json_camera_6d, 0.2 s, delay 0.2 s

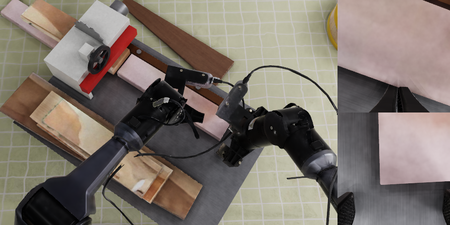R 138 61 856, -29 18 94, 57 -76 32, 73. L 9 3 877, 8 10 99, 97 24 -10, 0. Camera 934, 0 -36 -93
{"right": {"position": [0.138, 0.061, 0.856], "rotation": [-0.770, -0.628, -0.114, 0.570, -0.757, 0.321], "gripper": 0.073}, "left": {"position": [0.009, 0.003, 0.877], "rotation": [0.245, -0.966, 0.081, 0.966, 0.236, -0.104], "gripper": 0.000}}

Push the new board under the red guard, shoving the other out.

{"right": {"position": [0.146, 0.058, 0.855], "rotation": [-0.769, -0.628, -0.118, 0.575, -0.762, 0.298], "gripper": 0.072}, "left": {"position": [0.010, -0.002, 0.877], "rotation": [0.244, -0.968, 0.058, 0.964, 0.236, -0.119], "gripper": 0.000}}
